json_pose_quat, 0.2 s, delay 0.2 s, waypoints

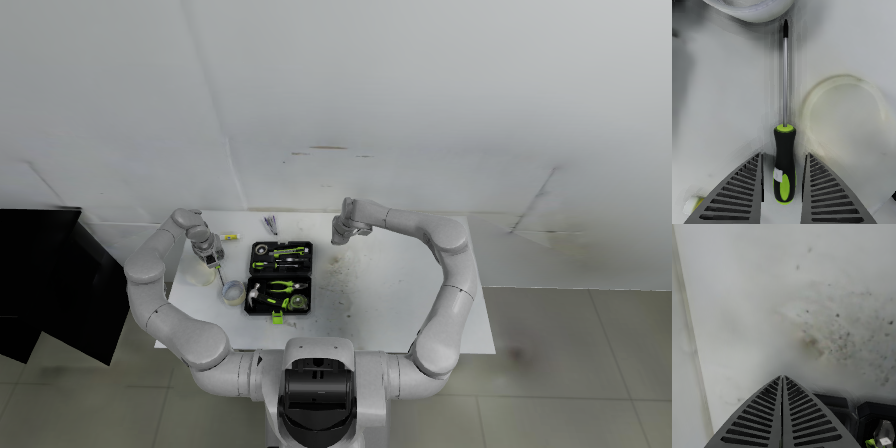R 594 -19 118, 24 22 -95, -97 -2 -25, 0. L 565 464 22, 19 9 -98, -44 90 0, 45. Camera -181 -31 1353, 57 0 -82, 1 -100 1
{"right": {"position": [0.594, -0.019, 0.118], "rotation": [0.165, -0.713, 0.682, -0.013], "gripper": 0.000}, "left": {"position": [0.565, 0.464, 0.022], "rotation": [0.103, -0.224, 0.969, 0.025], "gripper": 0.045}}

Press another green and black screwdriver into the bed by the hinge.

{"right": {"position": [0.595, -0.021, 0.116], "rotation": [0.163, -0.716, 0.679, -0.016]}, "left": {"rotation": [0.100, -0.231, 0.968, 0.023], "gripper": 0.043}}
